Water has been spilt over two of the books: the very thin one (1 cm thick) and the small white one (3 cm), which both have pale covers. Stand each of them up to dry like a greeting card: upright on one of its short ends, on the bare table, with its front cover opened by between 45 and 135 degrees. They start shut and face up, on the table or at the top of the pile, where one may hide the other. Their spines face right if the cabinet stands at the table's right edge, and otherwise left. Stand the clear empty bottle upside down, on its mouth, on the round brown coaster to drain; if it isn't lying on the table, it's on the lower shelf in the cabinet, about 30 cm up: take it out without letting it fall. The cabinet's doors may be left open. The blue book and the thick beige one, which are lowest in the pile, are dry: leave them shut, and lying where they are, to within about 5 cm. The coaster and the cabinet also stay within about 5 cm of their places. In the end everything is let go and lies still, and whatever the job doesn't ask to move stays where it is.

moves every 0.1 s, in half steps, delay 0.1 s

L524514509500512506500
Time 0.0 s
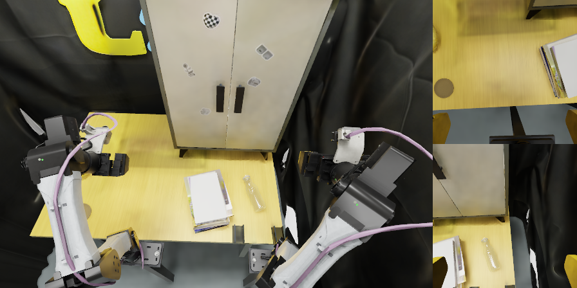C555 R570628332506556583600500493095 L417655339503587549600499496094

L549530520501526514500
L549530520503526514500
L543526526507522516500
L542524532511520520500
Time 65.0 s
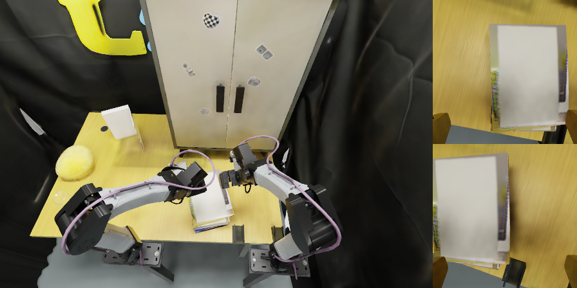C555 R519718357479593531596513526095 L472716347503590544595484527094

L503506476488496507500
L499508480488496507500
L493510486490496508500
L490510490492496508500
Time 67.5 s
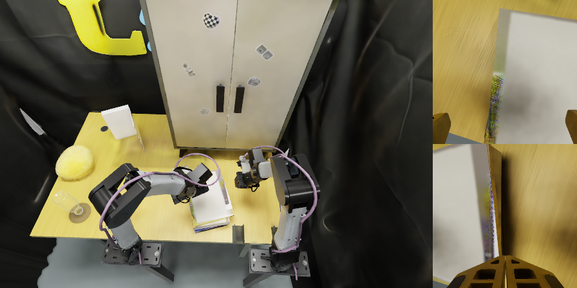C555 R524747365456588516589541519000 L472738352494593535590490543094

R477550533505492530500 L499564528502486492500
R479534523505492522500 L501548520502490492500
R476534511505494516500 L505546516502492492500
R476528509507496512500 L507540516502494492500
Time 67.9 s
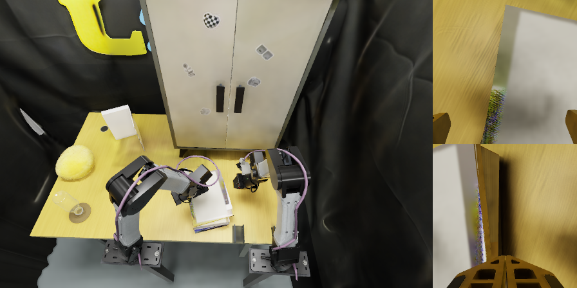C555 R522755367448584515585549520000 L472746355492594535588490547094

R476528509506498510500 L505538514500494492500
R474528501502498508500 L502540510500494494500
R470520495502498508500 L508534510502496492500
R470514495500500508500 L510530508502498492500
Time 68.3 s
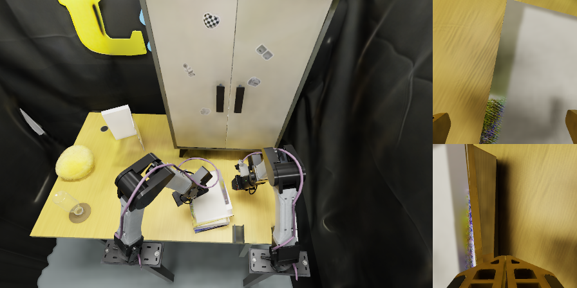C555 R520760369447583517584550522000 L472752356492594534587489549094

R478512493498500506500 L508524506500498494500
R481512489 L508520506500498494500
R483510487 L508520504
R481510485 L506522502
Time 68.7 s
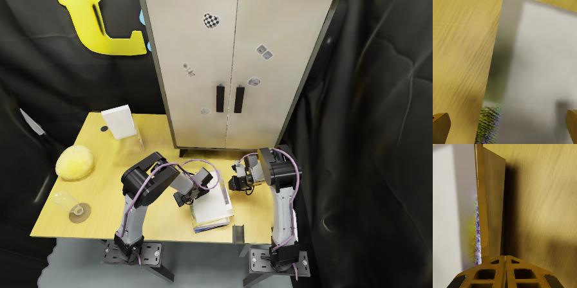C555 R516761369445582518583550523000 L473755357493593535586488550094

R483510485 L504524500
R483512483 L506524500
R491512484 L506516500
R495510484 L504510500
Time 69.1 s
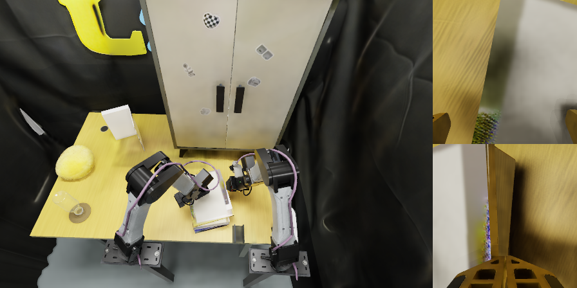C555 R513761369445581519583551523000 L473758357493593535586488550094

R497510482 L504506500
R497510482 L502506498
R497510482 L502506496
R497510482 L500506496
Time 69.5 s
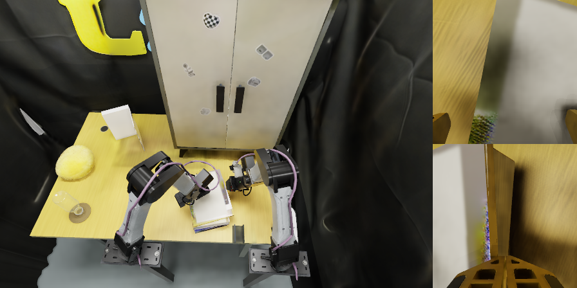C555 R513761369445581519583551523000 L473758358493593535586487550094

R497510482 L500506494
R497510482 L500506492
R497508484 L498506492
R497506486 L496506494
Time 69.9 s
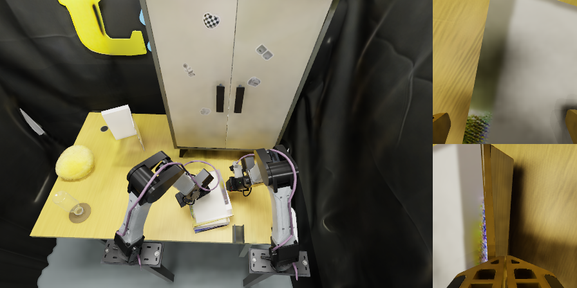C555 R513762368445581519583551522000 L474758358495593536586486550094

R498502490 L494504494
R498502490 L494502494
R498502490 L496502496
R498502492
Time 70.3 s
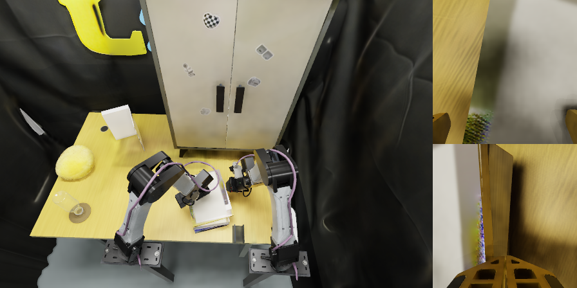C555 R513762368445581519583551522000 L474759357495594535586486550094

R498502492
R500502494
hold
hold
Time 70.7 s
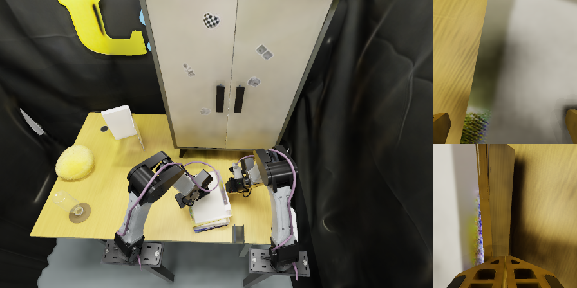C555 R513763367445581517583552522000 L474759357495594534586487550094

hold
R500498504
R500498504
R500498504
R500498504
R500498504
R500498504
R500498504
R500498504 L506498504
R500498504 L514498505
R500498504 L520498507
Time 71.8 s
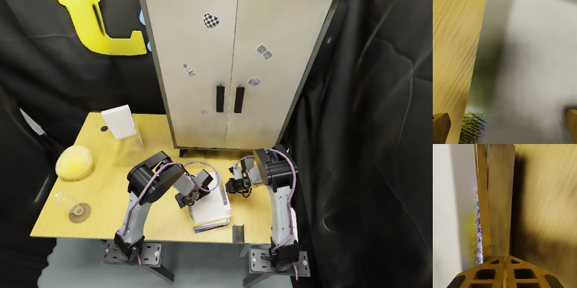C555 R513763366444581516583552521000 L474759357494594534585487550094

R500498504 L524498509
R500498504 L520498507
R500498504 L520498505
R500498504 L524498505
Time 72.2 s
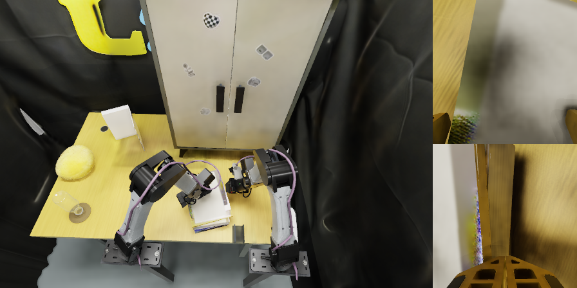C555 R513763366444581516583552521000 L475760358494594534585487551094

R500498504 L526496507
R500498504 L526496507
R500498504 L526494507504502496500
R500498504 L526494507504502494500
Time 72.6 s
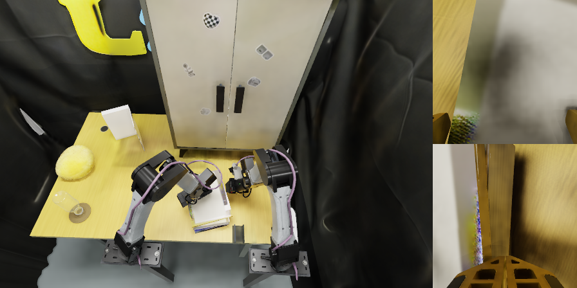C555 R513763366444581516583552521000 L475760358491594533585490551094

R500498504 L526494507504502494500
L526494507504502494500
L526494507504502494500
L526494507504502492500
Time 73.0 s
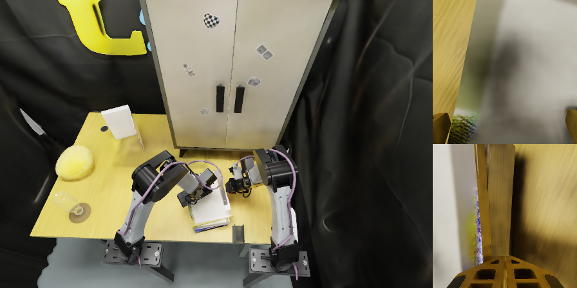C555 R513763366444581516583552521000 L475760358490594533585491551094

L524492507504502492500
L524494507504502492500
L522494507504502492500
L522494509502502490500
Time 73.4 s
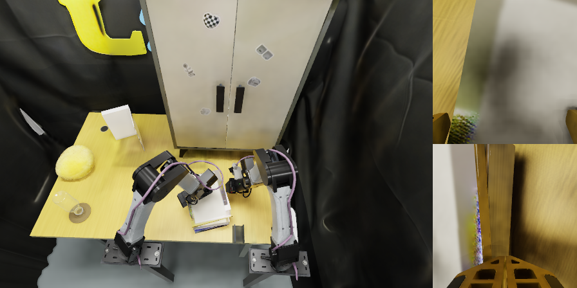C555 R513763366444582516583552521000 L475760358489593534586491551094

L522494509502502490500
L522494509502502490500
L526488509502502490500
L531484511502502490500
L533476511502502490500
L537470512504502490500
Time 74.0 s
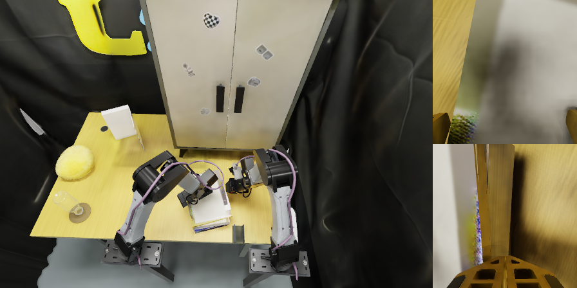C555 R513763367445582516583552521000 L476759358488594533586493551094

L539458514503502488500
L541444516505502488500
L545432516505504486500
L547422518507504482500
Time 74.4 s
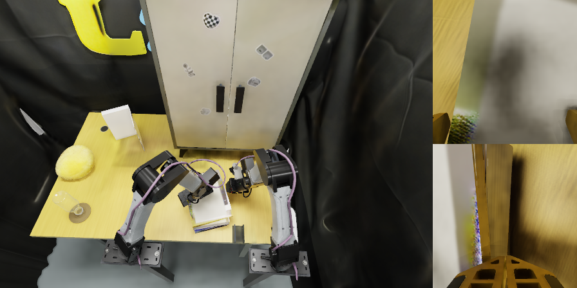C555 R513763367445582517583552521000 L476757358486594531586495551094

R496496500 L549418520509506478500
R496496500 L553418520511508471500
R496496500 L555418522511512467500
R496496500 L557418521510514465500
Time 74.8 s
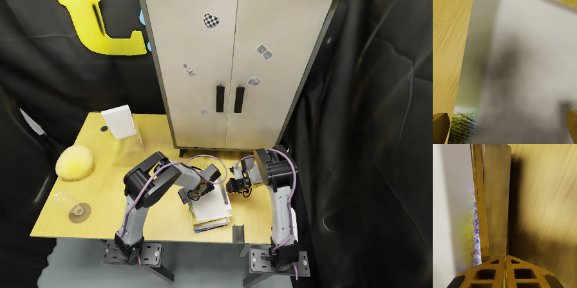C555 R514763367445582517583551521000 L478748358489594532586493550095

R494496500 L561416521512518459500
R494496500 L561414521514520455500
R494496500 L563414521514522451500
R494496500 L563414521514522449500
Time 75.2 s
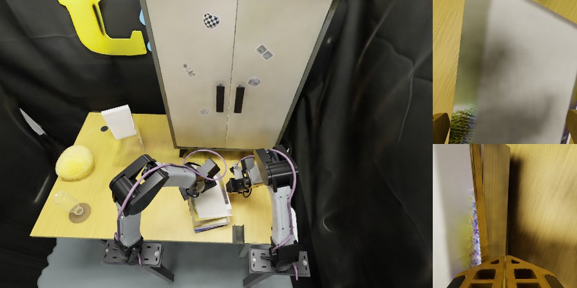C555 R514763367446582517583551521000 L482737358502594535588482544095

R494496498 L563414519514524449500
R494496498 L561414519516526447500
R494496498 L541414510514524455500
R494496498 L504420496511518469500
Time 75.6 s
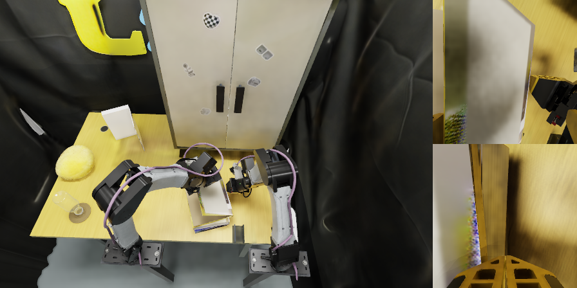C555 R514763367446582517584551521000 L493724360530588538584457533095

R512470505 L453432474505512488500
R533444511 L420442462502506500500
R547420512502498500514 L420458456503512516500
R557404515506498498505 L430476451505520526500
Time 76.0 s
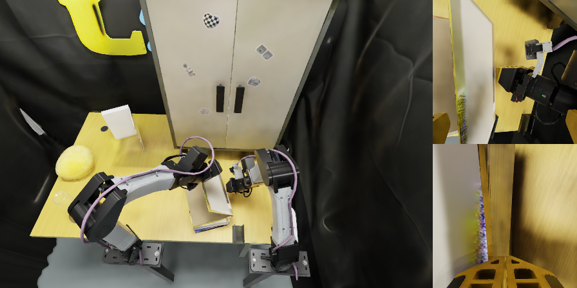C555 R514760366444582515583552521002 L491711358541581541580446527095

R551422514506500496500 L442502459503520530500
R540428492506496492505 L450508460506524534495
R531430475505496488512 L458504462510528536495
R529430471505496486507 L460500466514526533500
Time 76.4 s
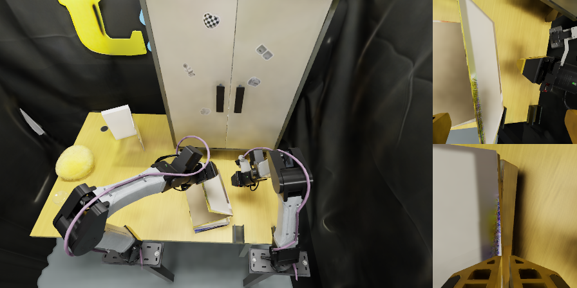C555 R519746367444581518582551524012 L488706352541583539586451514090

R529426469507496482512 L461492474516526533500
R528428465509498480512 L461486482519524531500
R532430456507498478506 L463486484520524533500
R528428455507498476512 L465482484521526531494
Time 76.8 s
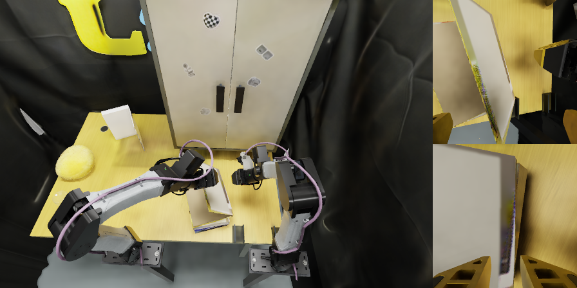C555 R521732363448582522584546528024 L488704348539584538591458498090

R528426457507496476512 L465478486521526531494
R530432455507498474507 L463478486521526531500
R532432450505498474512 L463478486522526533500
R532432450505498474512 L465480486522526533500
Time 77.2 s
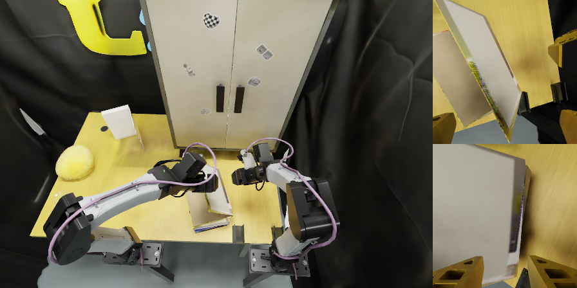C555 R522719358453584526586538534041 L489699344538584539592466481085

R532432452505498474506 L465480486522524533500
R530426459507498474513 L463480488522524533495
R530418465509500474512 L461480488524524533495
R530418465511500475506 L461480490523524531500
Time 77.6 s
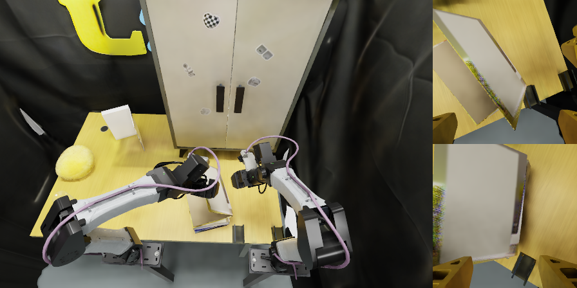C555 R523709352458587528588531537056 L489696341537584540591475467081

R532418462511500475512 L463480490523526531500
R532420460509500474512 L464480492523526531500
R532420460509500474507 L466480492523526531500
R532418460509500474512 L466484492524524533494
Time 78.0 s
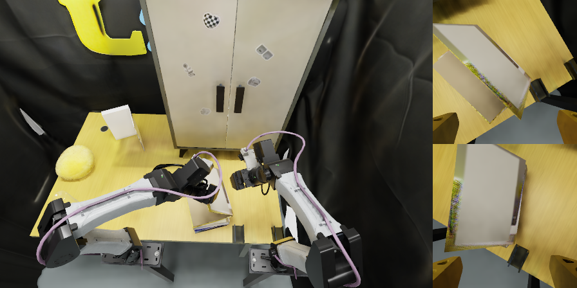C555 R524693346465588532589520541071 L489692337537583542586487450080

R536418458509502474512 L464484492524524533494
R536420460511502473506 L464486494523524531500
R536420460511502473513 L464488496525524531500
R538420458511504473512 L464488498525524531500
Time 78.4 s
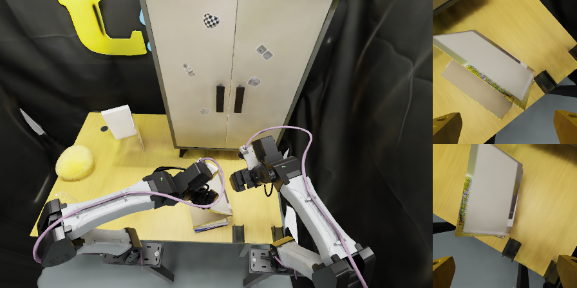C555 R524682341470588536588512545085 L490690334536583543579497439075

R538420460511504475507 L466488498525524531500
R537446472507508480500 L468488497528528533495
R535474484503510484500 L468488495530534535494
R534494494501510488500 L468490495532538537494
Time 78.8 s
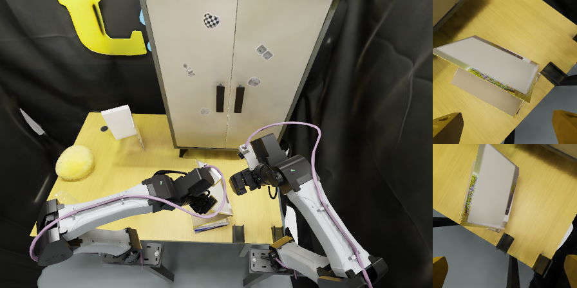C555 R526670336475589539587503548094 L490689330535582544566512426070

R528496499502510490500 L468492497534538536500
R522494503504508492500 L470498499534538536500
R520492505506508494500 L470504501534538538500
R516490505506508496500 L468512503534538538500
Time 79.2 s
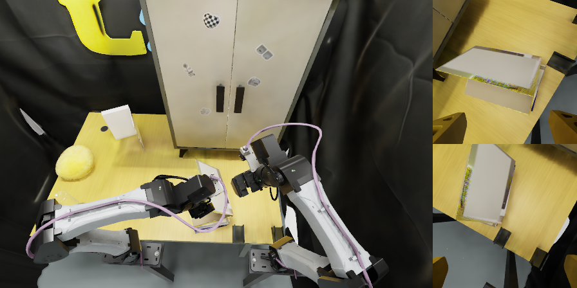C555 R527671335478590538588501547094 L491687327536581547546528416067

R512490505506506498500 L466518504534540540500
R506492504 L466526504534540540500
R502494502 L470528505536540538500
L474532507536540536500
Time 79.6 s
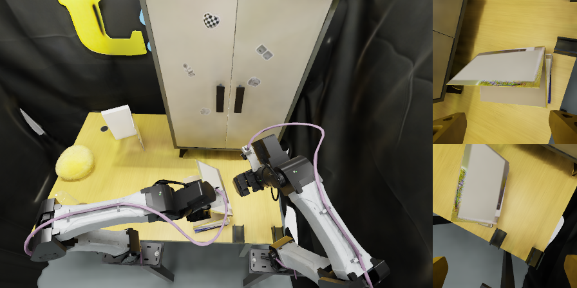C555 R529670335481589541589499545094 L490689325536580548522543412067

L476534511536540536500
L479534513536540534500
L481536513536540534500
L481540513536540532500
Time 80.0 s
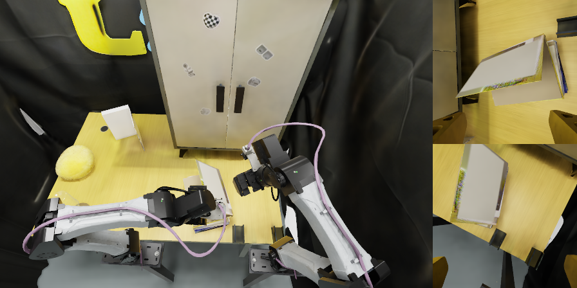C555 R529670336481589541589499545094 L490694323536579549499553415067

L483542515536540532500
L483542517536542532500
L485540517535542530500
L485542515535542530500
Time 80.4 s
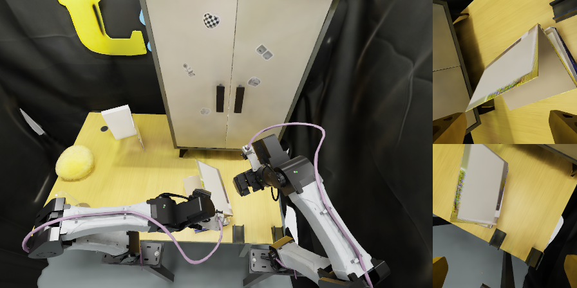C555 R529670336481589541589499545094 L490701323538578550471561427067

L487544515535542530500
L487542515535542530500
L489542515535542530500
L489542515533540531500
